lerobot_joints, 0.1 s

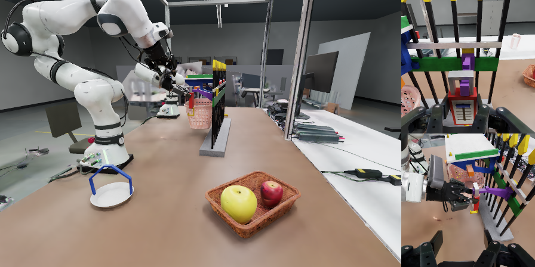R joints 0 -64 -11 -158 35 99 -86, 268 -410 440, 16 69 -71, 97 -22 0, 70. L joints -98 48 25 -68 52 118 -102, 339 -231 321, 90 -4 -44, -4 -100 0, 45. Camera 556 -1301 454, -14 94 -32, 99 14 0
{"right_j1.pos": -0.3, "right_j2.pos": -64.2, "right_j3.pos": -11.2, "right_j4.pos": -158.0, "right_j5.pos": 35.0, "right_j6.pos": 99.4, "right_j7.pos": -85.9, "right_grip.pos": 79, "left_j1.pos": -97.8, "left_j2.pos": 48.5, "left_j3.pos": 24.7, "left_j4.pos": -67.6, "left_j5.pos": 52.5, "left_j6.pos": 117.6, "left_j7.pos": -102.4, "left_grip.pos": 51}

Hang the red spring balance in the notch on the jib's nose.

{"right_j1.pos": -0.3, "right_j2.pos": -64.2, "right_j3.pos": -11.2, "right_j4.pos": -158.0, "right_j5.pos": 35.0, "right_j6.pos": 99.4, "right_j7.pos": -85.9, "right_grip.pos": 79, "left_j1.pos": -96.3, "left_j2.pos": 50.1, "left_j3.pos": 24.4, "left_j4.pos": -65.1, "left_j5.pos": 52.1, "left_j6.pos": 117.9, "left_j7.pos": -100.5, "left_grip.pos": 6}
